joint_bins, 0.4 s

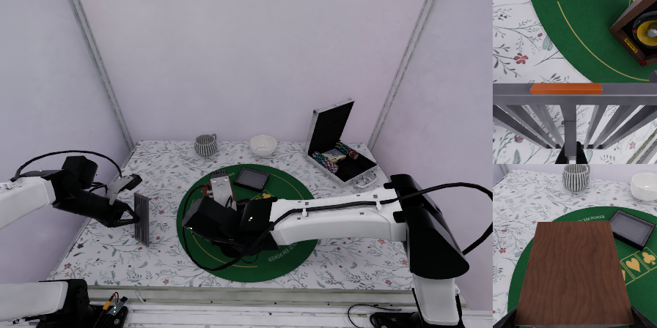R joints 79 118 95 -28 50 44, 222 74 169, 83 25 -50, 29 -96 0, 86. L joints 4 67 43 -51 33 29, 227 328 109, 27 -52 -81, -52 -79 33, 6. Camera -167 -1 655, 76 2 -65, 2 -100 0

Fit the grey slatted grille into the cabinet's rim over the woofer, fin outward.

128 128 128 128 128 128 194 116 121 93 191 158 135 0
